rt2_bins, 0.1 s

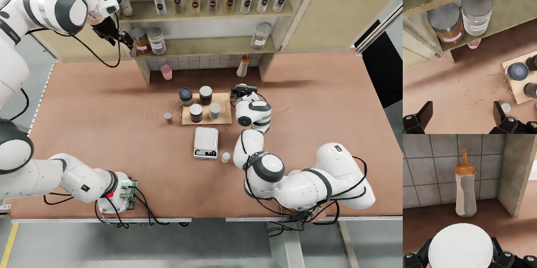R 592 -242 102, 89 -15 -42, -16 -99 0, 78. L 557 375 475, 24 -9 -97, -34 -94 0, 84. Camera -92 24 1048, 36 1 -93, -1 -100 -1

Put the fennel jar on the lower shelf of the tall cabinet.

0 126 128 135 128 128 129 91 128 128 128 128 128 128 0
